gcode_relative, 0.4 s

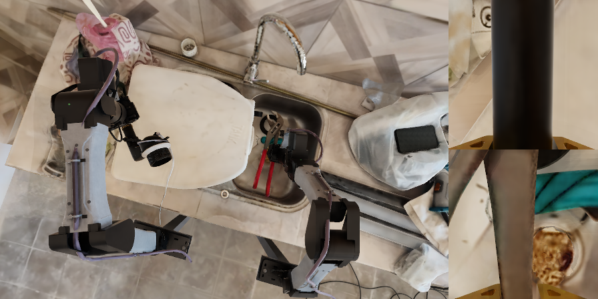R 421 -94 -77, 28 30 -91, 7 -95 -29, 14. L 355 391 214, 13 24 -96, 65 -75 -10, 27. Camera 258 67 858, 12 3 -99, 26 -97 0

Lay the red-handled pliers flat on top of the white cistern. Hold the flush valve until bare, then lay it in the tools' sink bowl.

T1 G91 G1 X-0.6 Y0.2 Z-0.6 A0.0 B0.0 C0.0 S0.0
T2 G91 G1 X0.0 Y0.0 Z0.0 A0.0 B0.0 C0.0 S0.0
